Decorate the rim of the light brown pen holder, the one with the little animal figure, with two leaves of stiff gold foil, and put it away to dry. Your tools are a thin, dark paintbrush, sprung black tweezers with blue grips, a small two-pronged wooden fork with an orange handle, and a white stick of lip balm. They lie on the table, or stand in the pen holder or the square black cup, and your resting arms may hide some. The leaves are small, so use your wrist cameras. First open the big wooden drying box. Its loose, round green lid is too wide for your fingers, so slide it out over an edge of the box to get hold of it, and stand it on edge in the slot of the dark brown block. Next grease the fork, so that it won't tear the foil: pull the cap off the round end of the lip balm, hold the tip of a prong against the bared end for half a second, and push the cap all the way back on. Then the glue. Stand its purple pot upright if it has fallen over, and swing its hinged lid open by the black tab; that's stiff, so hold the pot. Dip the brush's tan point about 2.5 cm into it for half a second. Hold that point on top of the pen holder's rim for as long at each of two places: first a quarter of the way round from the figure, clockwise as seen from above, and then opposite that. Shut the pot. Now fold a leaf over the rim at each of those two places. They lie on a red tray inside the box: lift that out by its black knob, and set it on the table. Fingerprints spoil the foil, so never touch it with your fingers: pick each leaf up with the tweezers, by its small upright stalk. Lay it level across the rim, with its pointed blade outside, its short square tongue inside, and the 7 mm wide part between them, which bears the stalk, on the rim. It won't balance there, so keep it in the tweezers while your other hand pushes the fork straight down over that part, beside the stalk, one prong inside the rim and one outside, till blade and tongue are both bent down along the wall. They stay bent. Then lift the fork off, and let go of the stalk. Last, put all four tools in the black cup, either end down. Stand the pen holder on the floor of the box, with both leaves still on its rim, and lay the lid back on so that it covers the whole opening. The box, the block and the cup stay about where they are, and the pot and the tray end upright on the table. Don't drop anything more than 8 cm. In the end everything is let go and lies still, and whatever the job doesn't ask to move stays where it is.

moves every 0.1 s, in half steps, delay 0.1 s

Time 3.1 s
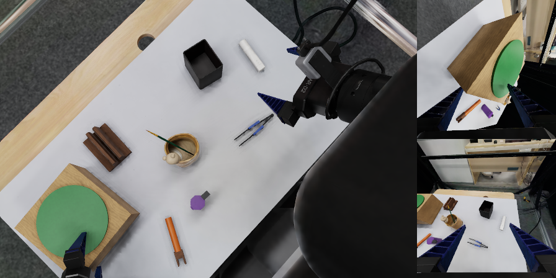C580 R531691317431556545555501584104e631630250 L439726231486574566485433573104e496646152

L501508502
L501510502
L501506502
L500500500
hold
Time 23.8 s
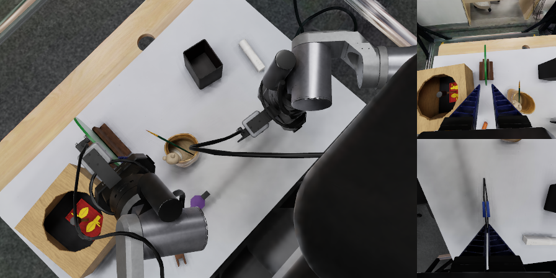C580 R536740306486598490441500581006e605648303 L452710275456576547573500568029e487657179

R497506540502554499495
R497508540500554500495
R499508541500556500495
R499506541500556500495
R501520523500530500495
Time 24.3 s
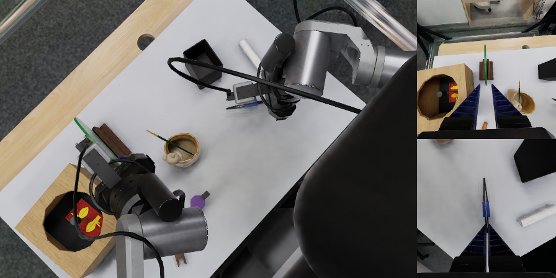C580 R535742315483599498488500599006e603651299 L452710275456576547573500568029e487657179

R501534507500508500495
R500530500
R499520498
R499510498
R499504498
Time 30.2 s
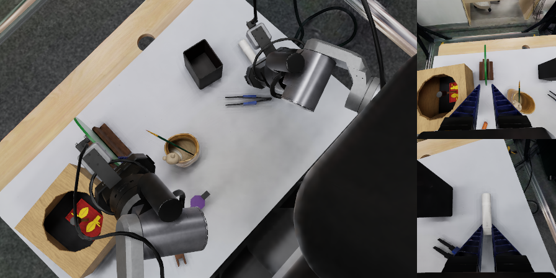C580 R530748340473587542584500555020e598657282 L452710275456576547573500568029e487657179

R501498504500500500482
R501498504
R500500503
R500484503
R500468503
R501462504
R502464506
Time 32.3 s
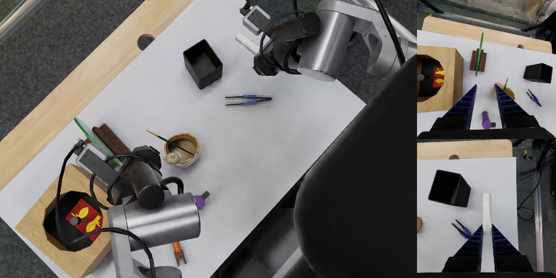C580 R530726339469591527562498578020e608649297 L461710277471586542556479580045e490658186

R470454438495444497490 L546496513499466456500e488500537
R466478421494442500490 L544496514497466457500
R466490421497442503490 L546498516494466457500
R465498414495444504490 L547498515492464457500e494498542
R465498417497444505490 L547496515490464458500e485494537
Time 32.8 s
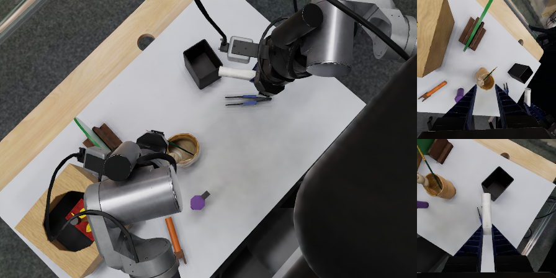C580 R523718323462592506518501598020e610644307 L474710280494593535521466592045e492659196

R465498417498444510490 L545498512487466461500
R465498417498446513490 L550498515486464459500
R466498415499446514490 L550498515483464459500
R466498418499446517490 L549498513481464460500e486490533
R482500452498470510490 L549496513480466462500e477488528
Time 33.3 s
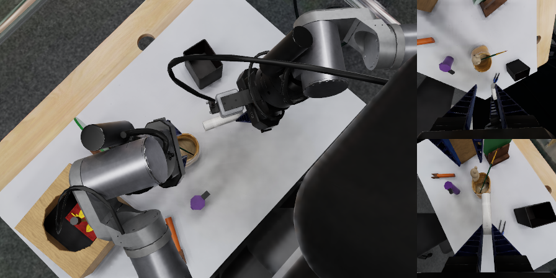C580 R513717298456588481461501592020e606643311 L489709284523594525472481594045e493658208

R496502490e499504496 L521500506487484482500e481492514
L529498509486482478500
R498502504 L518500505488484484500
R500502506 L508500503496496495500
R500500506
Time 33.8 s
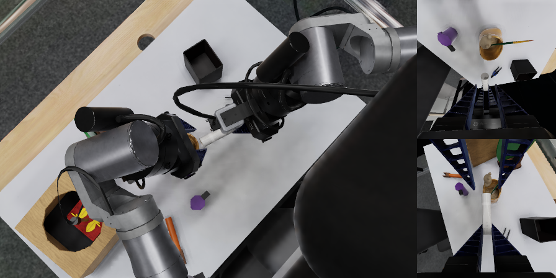C580 R512717294456587476453501588020e605643311 L496708286537591520454500589045e490656212

R500500506 Le490500495
R498500504 Le490500495
R498500504
R500500506
R500500506
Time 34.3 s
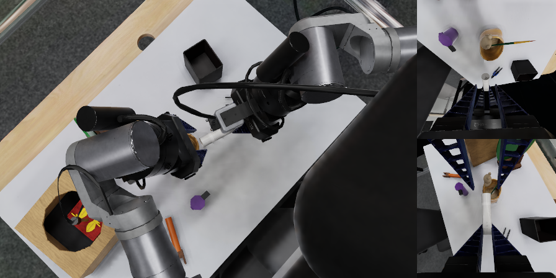C580 R512717294456587476453500588020e605643311 L496709286537591519454500589045e489656212

R498500504
R498500504
R498500504
R498500504
R500500506
R500500506
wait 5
L505516503
L511528506
L513528502
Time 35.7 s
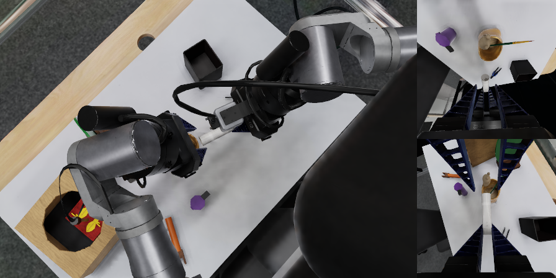C580 R512717294456587477454500589020e605643311 L496710287537591520454499589045e489656212

L511522501e475498487
L510520502e466496485
L504518499
L507512502
L504512502e478494493
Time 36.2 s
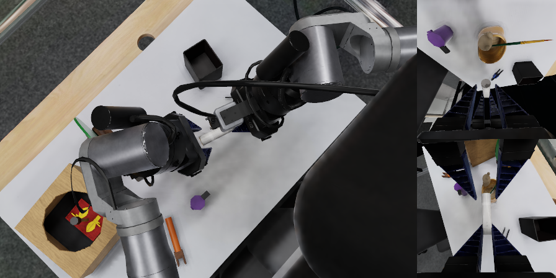C580 R512717294456587477454500589020e605643311 L499715288537591520454500589045e486656210

L506508500e470492489
L500510497
L504510502
L504510502
L503504500e478492496
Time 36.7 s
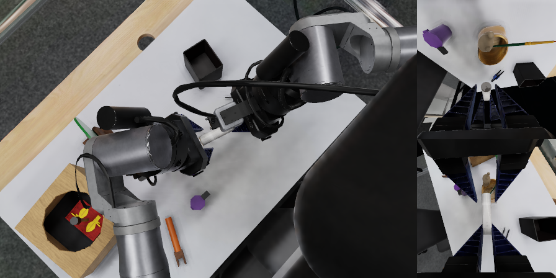C580 R512717294456587477454500589020e605643311 L499717288537591520454500589045e482655209

Le476492494
L496502498500500500460
L501500502502500499460
L500500500500500500469
L502500499500500500479
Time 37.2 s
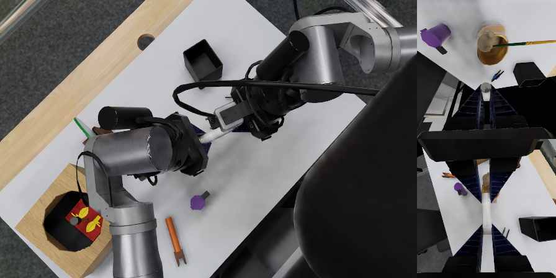C580 R512717294456587477454500589020e605643311 L500718288538590520454500589021e479654209

L502500499500500500480
L502500499500500500480
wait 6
L493500495
L485500492
L480502489
L475504487e468488488
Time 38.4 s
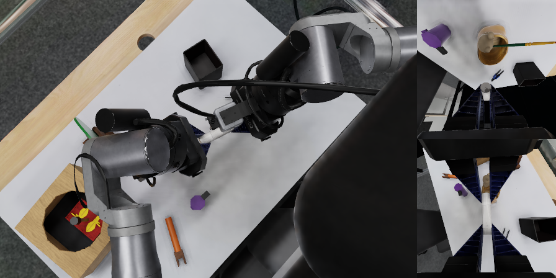C580 R511717294455586476454500589020e605643311 L499717288538590521454499589021e479654208

R504504502 L469504482e461486486
R507506505 L463506482
R507504505 L473504487
L486500496
L485500495
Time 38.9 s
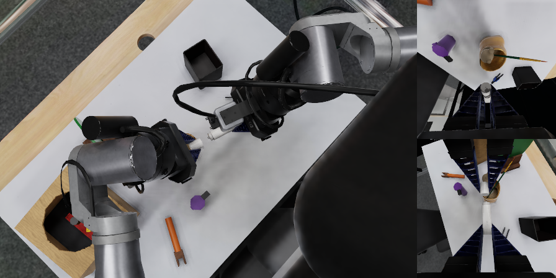C580 R512717295456587477454500589020e605643311 L494718285538590520454500589021e473652205

L485500495
L486500496e482490495
L486500496e480490496
L485500498
L490500498
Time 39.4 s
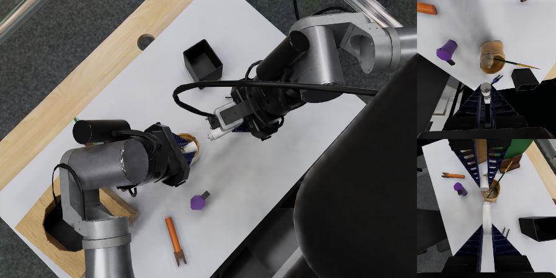C580 R512717295456587477454500589020e605643311 L491718283538590520454500589021e471650204

L492500499
L494500502
L497500503
L497500503
L497500503
L497500503
L497500503
L496500501
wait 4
L520514450498490501490
L541530398498480501490
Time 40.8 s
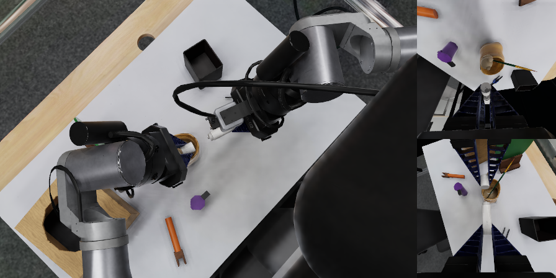C580 R512717294456587477454500589020e605643311 L490718281537591521452499588021e472650200

L557540371499478498490
L558536375502478499490
L558536375502478499490
L558538375499478498490e589478371
L544570408499478496490e588484418
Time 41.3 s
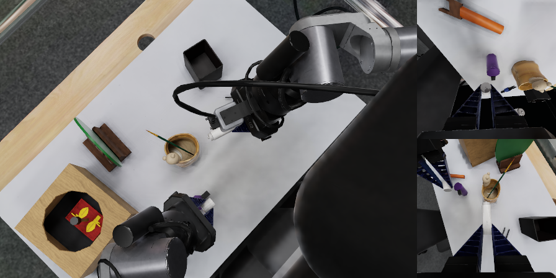C580 R512717294456587477454500589020e605643311 L502729251531591528435499576021e485652168

L531600438500476497490
L514584464499484498490
L511554482
L501528502
L503518500
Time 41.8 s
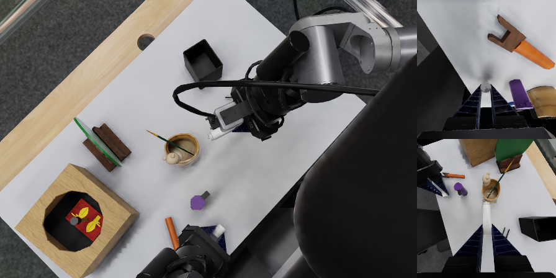C580 R512717294456587477454500589020e605643311 L507746239528591532426499567021e497651159

L503508500
L504502502
L503500503
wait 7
L501500502500500500518
L501500502500500500518
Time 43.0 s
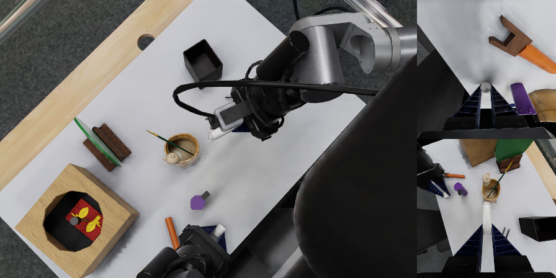C580 R512717294456587477454500589020e605643311 L507748239529590532426500567021e497652160

L500500500500500500514
hold
hold
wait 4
L499470498
L499440498
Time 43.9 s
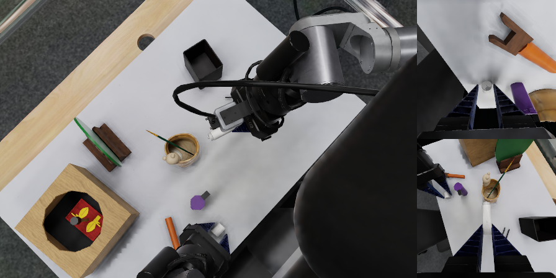C580 R512717294456587477454500589020e605643311 L507747240529590532426500567037e497651160

L498442501503526513500
L497456503507550523500
L485470508508558525500
L473482508507558526500
L466490506504558526500e456502525
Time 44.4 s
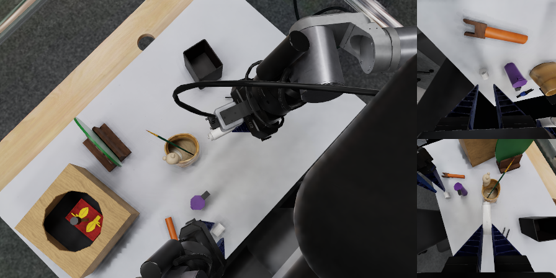C580 R512717294456587477454500589020e605643311 L504736240524594526454487588037e490649159

L466492506504558523500e458500528
L464496507503558521500
L464498505501558520500
L464498505500560518500
L463500503499560520500
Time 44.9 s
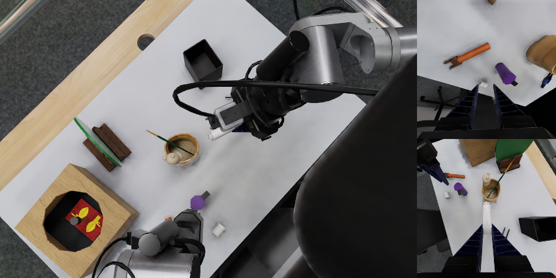C580 R512717294456587477454500589020e605643311 L495735241517597518510480597037e477648167

L461500504499560520500
L463502503497560518500
L461502504495560515500
L463502503495560515500
L460502503495560515500e479494537
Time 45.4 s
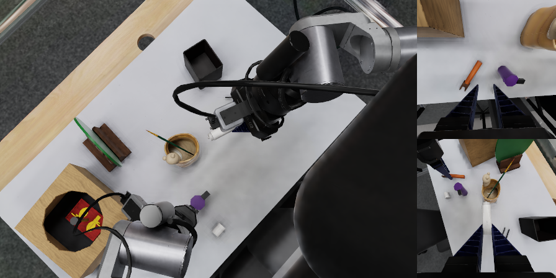C580 R512717294456587477454500589020e605643311 L486735242509599509564488576037e466646177

L462504502492560512500e482494537
L473514505491560511500
L481524503491560511500
L492516499495534507500
L497506500500508503500
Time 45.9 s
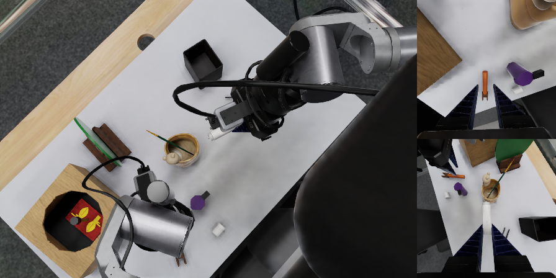C580 R512717294456587477454500589020e605643311 L478738243501600500595499533037e461645187

L500500500
hold
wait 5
L502516499
L502532499
L502540499
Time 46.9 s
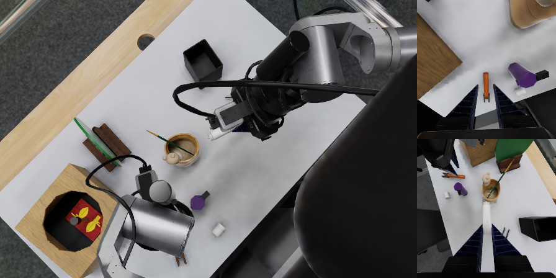C580 R512717294456587477454500589020e605643311 L478739243500600501595500531037e461645188

L499538498
L500530497
L500522497
L502512499
L500504500
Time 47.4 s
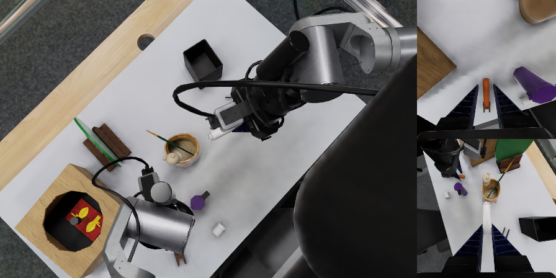C580 R512717294456587477454500589020e605643311 L478748243500600500595500531037e464647189

L501502502500500500463
L501502502500500500463
L501500502500500500477
L501500502500500500486
L501500502500500500486
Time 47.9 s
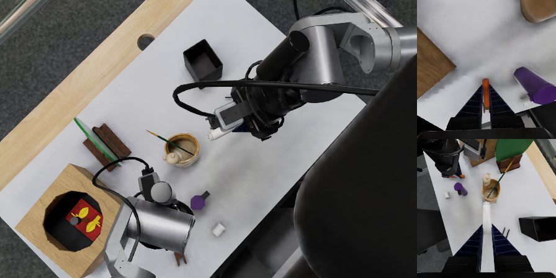C580 R512717294456587477454500589020e605643311 L478748243500600500595500531015e464647189

L501500502500500500486
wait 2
L500486500
L500470500
L497462503
L498462504
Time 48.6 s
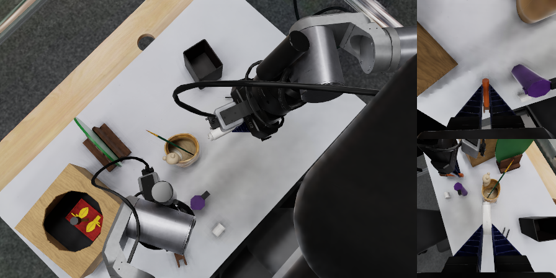C580 R512717294456587477454500589020e605643311 L478744242500600500595500531015e463646189

L500478503
L500494503
hold
hold
L496484520498476501490
L493468538498450504490
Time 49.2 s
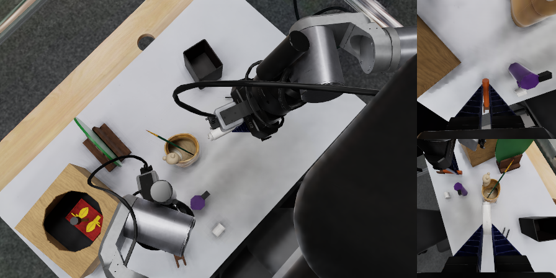C580 R512717294456587477454500589020e605643311 L478740243499600499594501535015e462645189

L494460553501442507490
L492460549501442507490
L494460551504442507490
L492462549504442507490
L495462549504444507490
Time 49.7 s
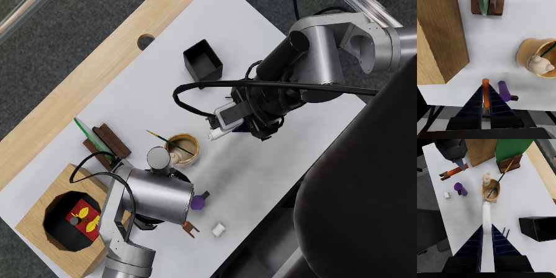C580 R512717294456587477454500589020e605643311 L476732253494600498566505575015e466648195

L492462549504442507490
L492462549504442507490
L492462549504442507490
L492462549505442509490
L491462548505442509490e500488545
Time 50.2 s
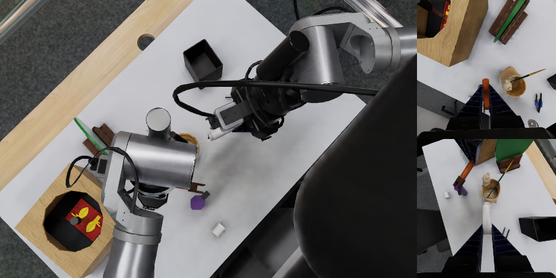C580 R512717294456587477454500589020e605643311 L475721267488599496511505599015e472650207

L493462546507444508490e494482545
L490460546508446509490
L498478528505468506490
L499494508501492502490
hold
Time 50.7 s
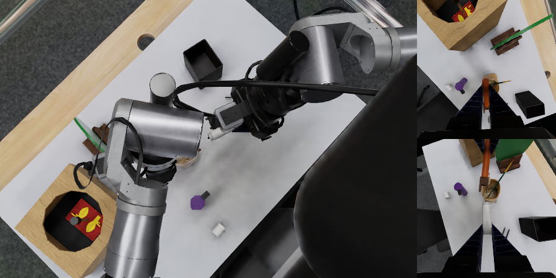C580 R512717294456587477454500589020e605643311 L473713277483599496470499595015e474649216

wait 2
L508500503
L514500507
L516500510
L508500506e474482510
L507500505e467476511
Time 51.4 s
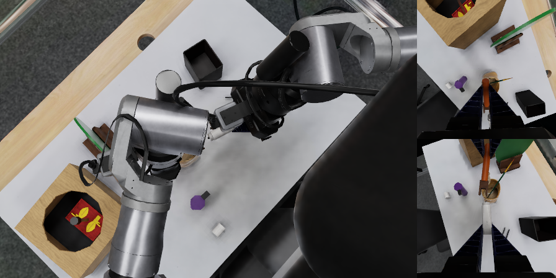C580 R512717294456587477454500589020e605643311 L476713278484599495470500595015e474648218

L500498506
L511500506
L511500506
L508500506e478478511
L504500505e475478511
